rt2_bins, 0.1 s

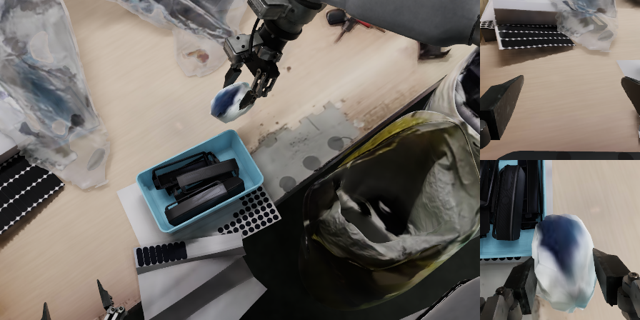R 553 -223 124, 4 53 -85, 100 -6 1, 51. L 410 203 108, 94 -17 -30, -18 -98 -1, 88. Camera 133 59 961, 33 -24 -91, -58 -81 0

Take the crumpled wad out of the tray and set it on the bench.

0 133 117 126 127 128 128 225 128 128 128 128 128 128 0
